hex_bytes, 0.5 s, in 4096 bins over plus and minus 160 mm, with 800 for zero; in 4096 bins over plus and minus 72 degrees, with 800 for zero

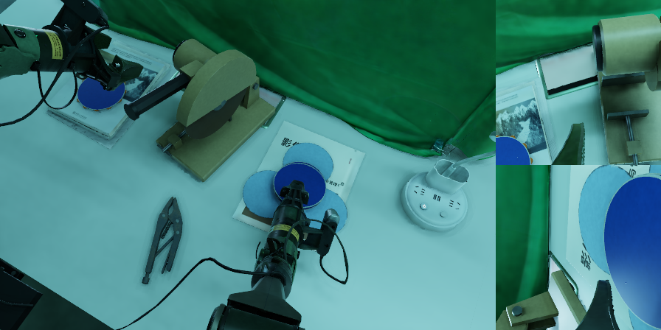R 103 771 337, 24 53 81, -14 85 -51, 57. L -216 509 484, 46 67 58, 72 10 -68, 75. Camera 829, 1 88 47, 100 -1 0

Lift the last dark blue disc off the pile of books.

42D77851A8C06DE7FABC938552BBDC870823B9D3A7
